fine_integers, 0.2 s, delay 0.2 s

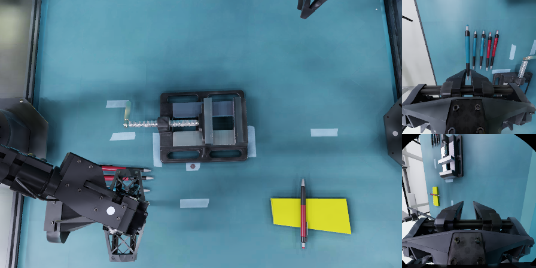R 237 -185 151, -47 33 -82, 87 0 -50, 27. L -158 167 87, -1 19 -98, 100 -3 -2, 9. Camera -156 1 782, 22 3 -98, -1 -100 -4
23687,-18460,15100,-18682,-17117,1764,2652,-15807,16746,8691,-21490,-20787,-1930,850

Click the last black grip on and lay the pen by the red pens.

23699,-18449,15112,-18692,-17128,1760,2734,-16191,17370,4770,-21798,-20272,-2432,0
